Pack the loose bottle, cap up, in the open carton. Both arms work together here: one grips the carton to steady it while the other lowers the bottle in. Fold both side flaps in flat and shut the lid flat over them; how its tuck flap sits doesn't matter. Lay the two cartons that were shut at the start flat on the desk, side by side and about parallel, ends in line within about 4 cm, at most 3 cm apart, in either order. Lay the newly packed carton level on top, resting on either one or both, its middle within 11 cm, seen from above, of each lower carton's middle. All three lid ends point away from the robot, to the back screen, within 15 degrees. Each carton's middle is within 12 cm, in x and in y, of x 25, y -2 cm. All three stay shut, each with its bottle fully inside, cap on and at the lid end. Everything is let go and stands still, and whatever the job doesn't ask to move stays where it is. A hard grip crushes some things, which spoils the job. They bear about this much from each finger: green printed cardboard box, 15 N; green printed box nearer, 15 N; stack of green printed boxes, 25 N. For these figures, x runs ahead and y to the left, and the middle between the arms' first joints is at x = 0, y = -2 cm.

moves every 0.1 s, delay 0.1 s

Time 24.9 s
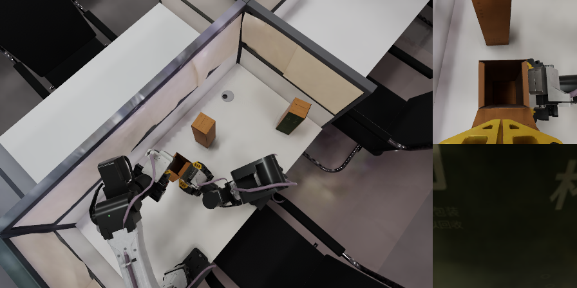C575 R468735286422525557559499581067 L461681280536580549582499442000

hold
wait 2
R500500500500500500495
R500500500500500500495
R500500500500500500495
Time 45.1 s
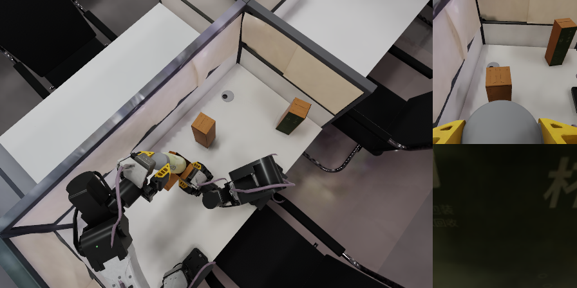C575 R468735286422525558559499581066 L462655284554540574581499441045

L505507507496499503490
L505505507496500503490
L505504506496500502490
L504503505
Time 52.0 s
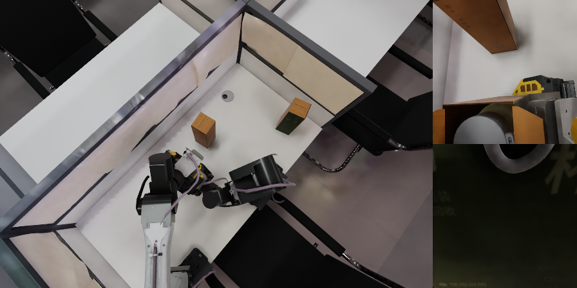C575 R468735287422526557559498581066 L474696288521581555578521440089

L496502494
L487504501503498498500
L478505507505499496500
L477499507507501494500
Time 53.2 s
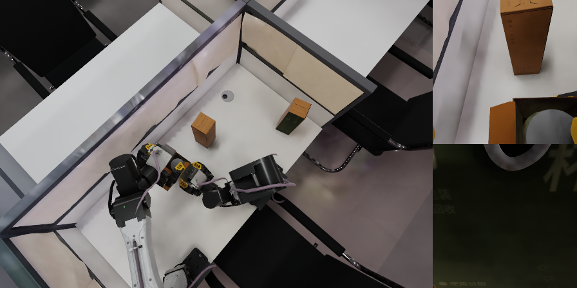C575 R468735286422526557559498581066 L459693295538564567582511444089

L507513497490503476495
L508509496491503481485
L509506496493502486487
L509504495495502490482
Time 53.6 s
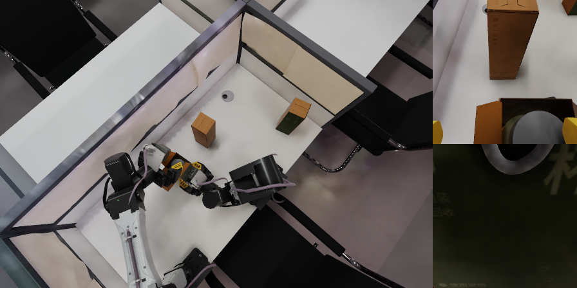C575 R468735286422526557559498581066 L461696294552560561581489443075

L508503495495501492487
L508501496499501497488
L507499497503500502494
L506498496506500506492
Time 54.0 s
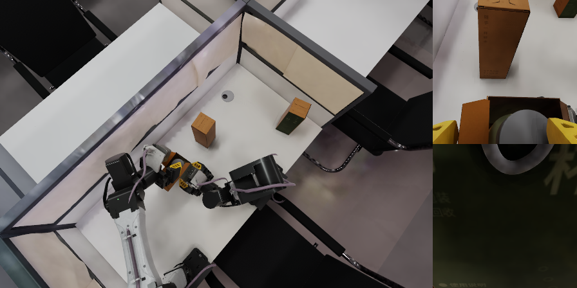C575 R468735286422526557559498581066 L462697293554559559580484443056

L507498492507500509494
L508499490505500507484
L509502490503500505487
L509504490501500504481
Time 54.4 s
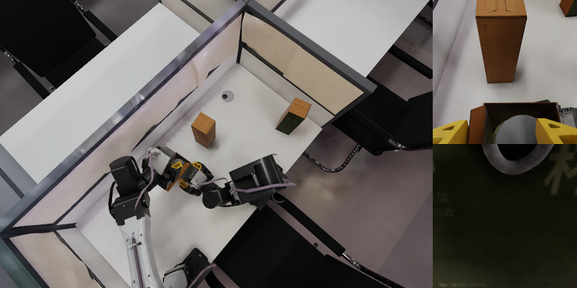C575 R468735286422526557559498581066 L464695292549559564581495442040

L509505490501500503487
L507511492501500502494
L505519494
L503520494
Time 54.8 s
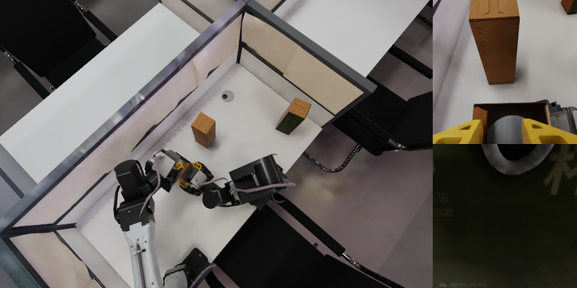C575 R468735287422526557559498581066 L466695291547558567581501442024

L503520493495500499500
L504508492494500499500
L504497492494500499500
L496486484496500499500
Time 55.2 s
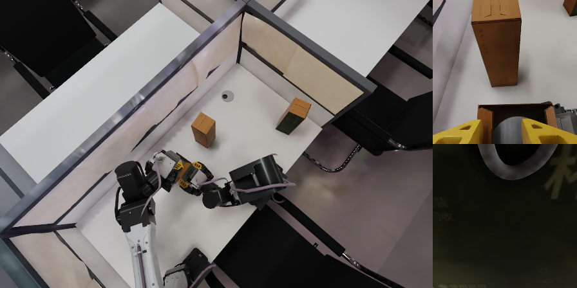C575 R468735287422526557559498581066 L466695291547557567581501442024

L488478478
L483478477
L483478481507502501500
L489481485508503501500
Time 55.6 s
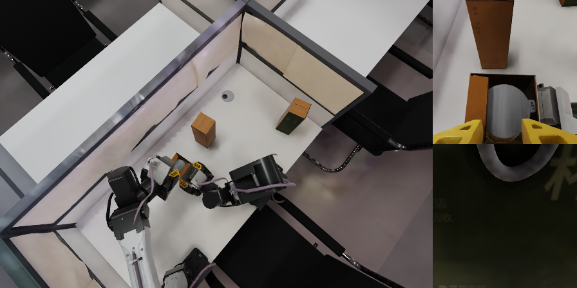C575 R468735287422526557559498581066 L463693283547562563583494444024

L493484487507504501500
L495486489506504500500
L496487492506503500500
L497486493506503500500
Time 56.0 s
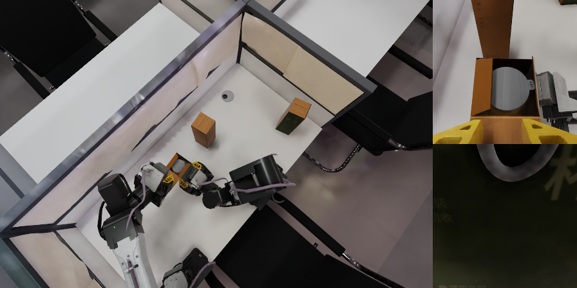C575 R468735287422526557559498581066 L459692279547561563582496443024

L497487492505502500500
L497487492505502500500
L496487492505502501500
L498487495505502501500
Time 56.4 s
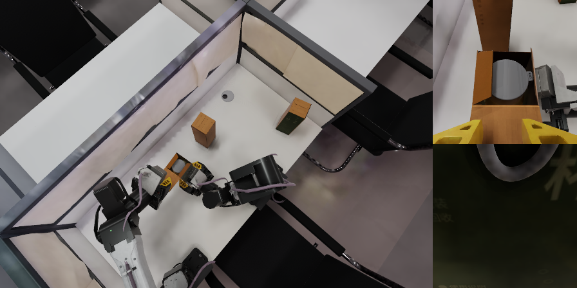C575 R468735287422526557559498581066 L458692277547561563582495443024

L499487498506502501500
L500486499506502500500
L500487499505502500500
L500487499505501500500
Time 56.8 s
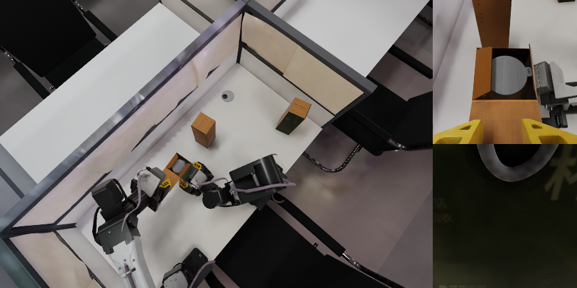C575 R468735287422526557559498581066 L458692276548561563582496442024

L501488499505501500500
L501490499504501500500
L500493500
L500497501
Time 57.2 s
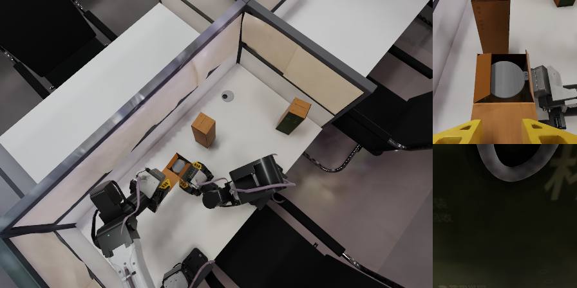C575 R468735287422526557559498581066 L458689276548559565581498442024

hold
hold
hold
L509501510496500503519
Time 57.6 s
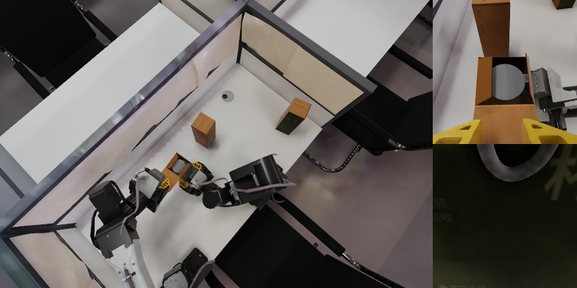C575 R468735287422526557559498581066 L458688276548558565581499441024

L518501520492500506519
L524502529487499508528
L523509532483496509520
L512515524484493507509
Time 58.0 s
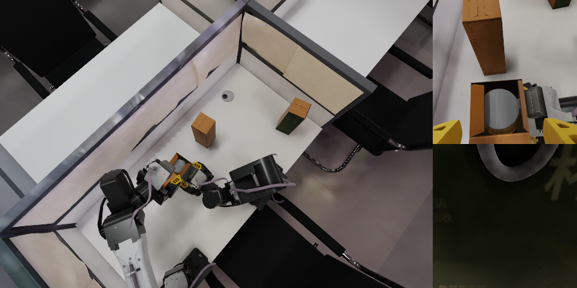C575 R468735287422526557559498581066 L465685282548563561578502437057

L505526518487492507507
L502534513489493506507
L501537510491495504500
L499541504491496503500
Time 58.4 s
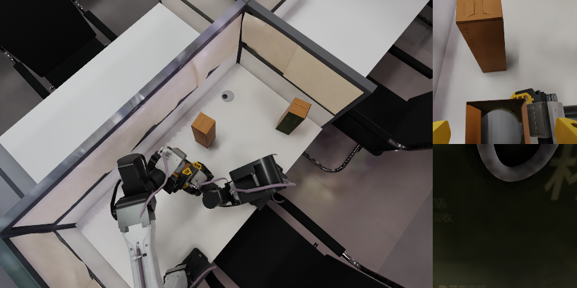C575 R468735287422526557559498581066 L469688288542570557579502439068

L498538499491496501500
L499532498491497501500
L500525498493498500500
L501523498493498500500
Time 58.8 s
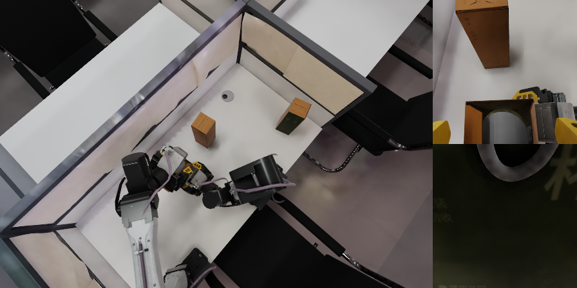C575 R468735287422526557559498581066 L469692289540572557580502440068

L501523498493498500500
L501522498493498500500
L499518499494498500485
L497511501496499501485
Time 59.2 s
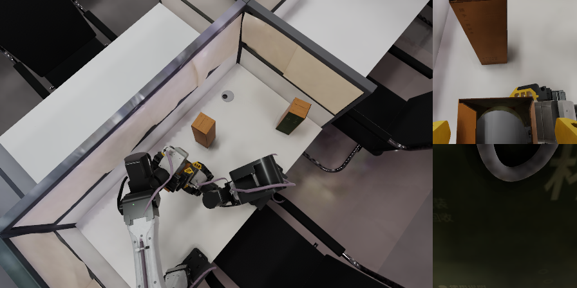C575 R468735287422526557559498581066 L469696289540574554581500441065

L496505502498499501476
L496502502499500500483
L495500502500500500477
L495499503500500500484
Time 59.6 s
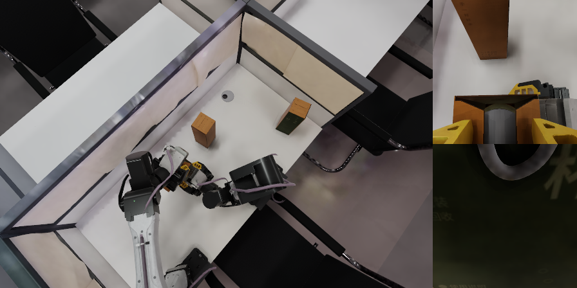C575 R468735287422526557559498581066 L469698289539575553581498442034

L496497503501500500492
L496496502
L497498502
L497501502
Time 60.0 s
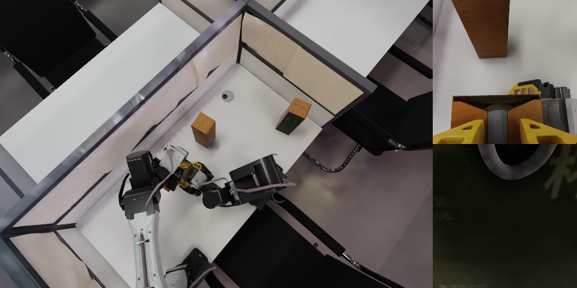C575 R468735287422526557559498581066 L469699289539576552581498442022

L497504502
L497508499
L497507498
L497505497
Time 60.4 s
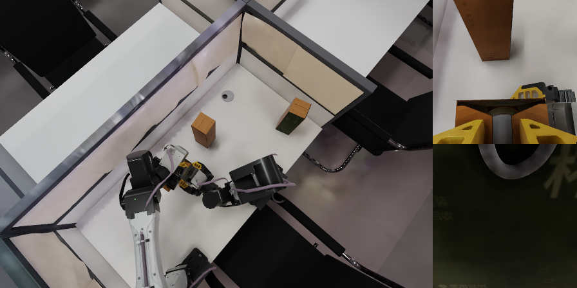C575 R468735287422526557559498581066 L469699290539575554581499442022

L497505497
L498505497
L498504497
L498505496
L498492496
L498480496
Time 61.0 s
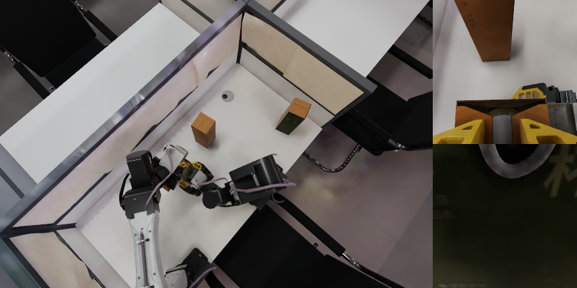C575 R468735286422526557559498581066 L468700291540574554581499442022

L490470488504500498505
L482462483511500496505
L480462481515501495500
L490467480516503495500
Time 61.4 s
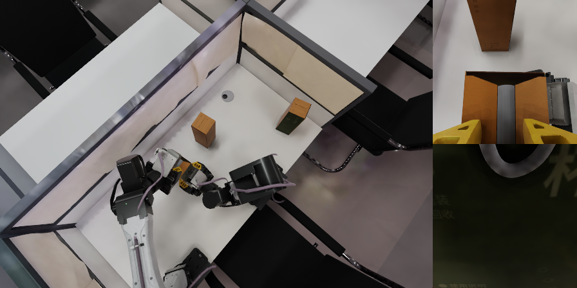C575 R468735286422526557559498581066 L463696286540574554583495445026

L498479482513505495500
L500486486510505495500
L499485490510504496500
L500484493510504497500
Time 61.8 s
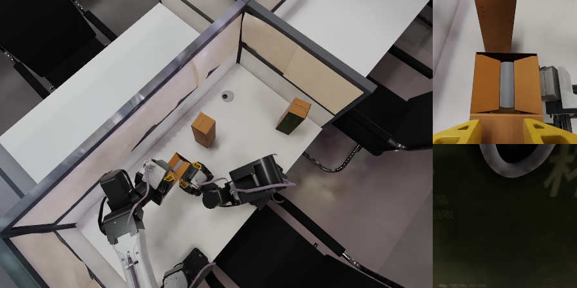C575 R468735286422526557559498581066 L459693280544567560583495444026

L501483494509504498500
L501484494509503499500
L500485493509503499500
L500485493508503498500
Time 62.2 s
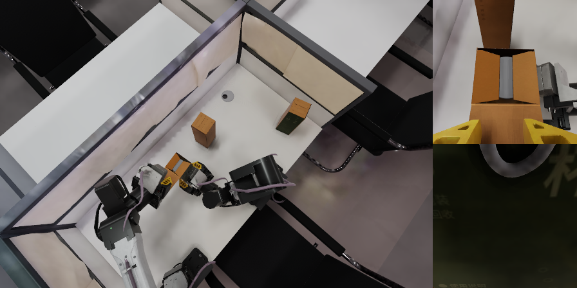C575 R468735287422526557559498581066 L458692277546564562582495444026

L501485496508503499500
L503486497506503500500
L504487498505502500500
L504487499505502500500
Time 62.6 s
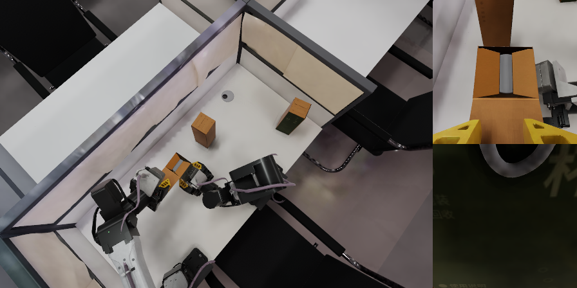C575 R468735287422526557559498581066 L457692276547561564582496443026

L504487499505502500500
L503487499505502500500
L503489499504501500500
L501492500
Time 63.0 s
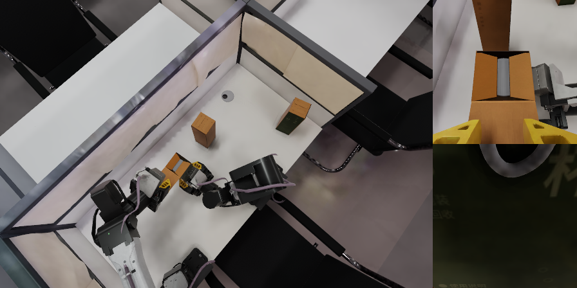C575 R468735287422526557559498581066 L458690276548559565581497442026

L501495501
L500497501
L499497501
L499497501
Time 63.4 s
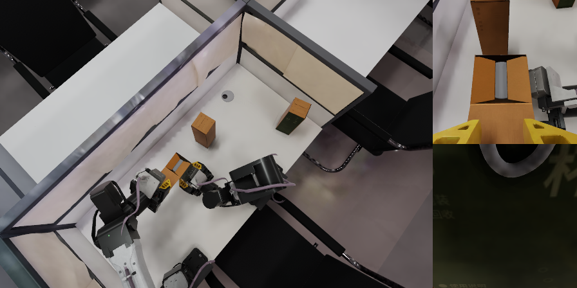C575 R468735287422526557559498581066 L458689276548558565581498442026

L499497501
L499497501
L499498501
L499498501
L499497501
L499498501
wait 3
L491503489
L483506477
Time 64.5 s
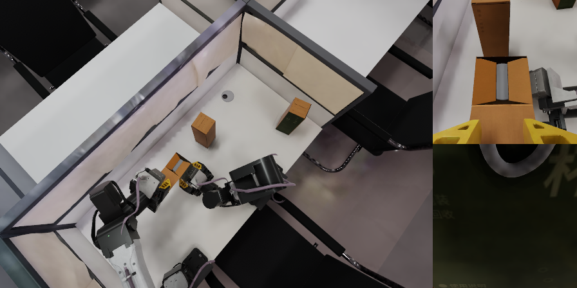C575 R468735287422526557559498581066 L457689275548558565581498442026

L479513471
L482519471503504502500
L490522476503505502500
L498535484502505501500
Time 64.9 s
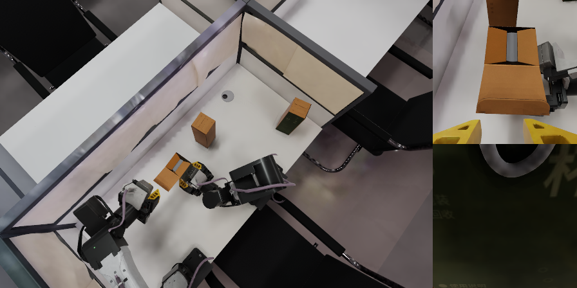C575 R468735287422526557559498581066 L449691267545559567584498445026

L504543491501505500500
L506543494500504499500
L511539501499503497500
L515536508498502497500
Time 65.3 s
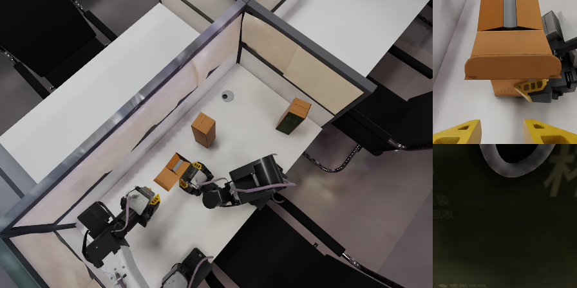C575 R468735287422526557559498581066 L447701265545558568582503443026

L524525516496501495500
L530515520494500493500
L523498512492498493500
L513487501491497494500
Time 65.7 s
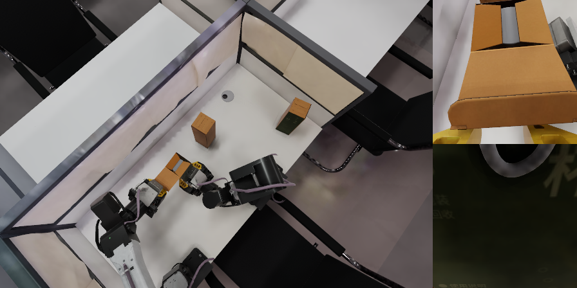C575 R468735287422526557559498581066 L453704272547556568580506440026

L507475503494497497500
L507465511
L514471518
L519478522497499499500
